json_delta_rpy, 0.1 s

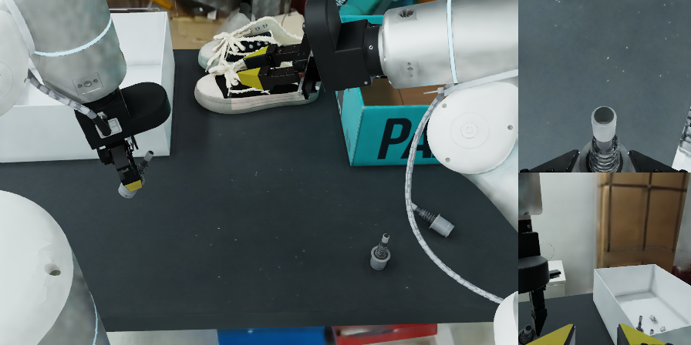R 671 50 321, 22 91 -34, 97 -23 0, 25. L 592 226 188, 4 -10 -99, -93 -37 1, 31. Camera 57 43 813, 66 -1 -75, -1 -100 1

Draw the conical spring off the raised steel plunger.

{"right": {"position": {"x": -0.7, "y": 8.3, "z": -0.9}, "grip": 0.28}, "left": {"position": {"x": 11.8, "y": -7.6, "z": 9.6}, "rotation": {"roll": -6.2, "pitch": -2.7, "yaw": -4.4}, "grip": 0.00}}
